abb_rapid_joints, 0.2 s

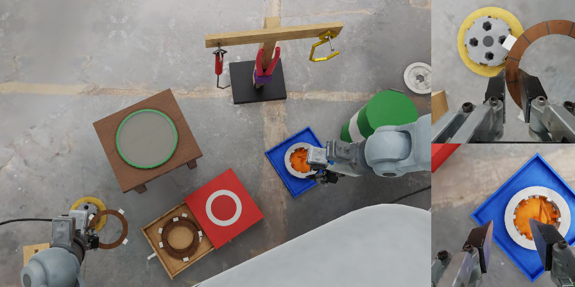R joints -18 15 -84 107 44 -13 3, 207 -278 108, 18 29 -94, 85 -53 0, 39. L joints 86 -79 -43 -101 37 43 51, 297 313 87, 31 -8 -95, -43 -90 -6, 13. Camera 123 30 1200, 22 -10 -97, -40 -92 0
T_ROB_R: MoveAbsJ [-18.0,15.5,-84.2,106.6,44.4,-13.1,3.1], vmax, fine, tool0;
T_ROB_R: g_MoveTo 38.9;
T_ROB_L: MoveAbsJ [86.1,-79.3,-43.4,-101.3,37.0,43.3,51.2], vmax, fine, tool0;
T_ROB_L: g_MoveTo 13.0;

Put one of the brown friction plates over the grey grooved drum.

T_ROB_R: g_MoveTo 40.2;
T_ROB_L: MoveAbsJ [81.1,-82.1,-48.1,-97.7,40.1,43.4,53.6], vmax, fine, tool0;
T_ROB_L: g_MoveTo 0.0;
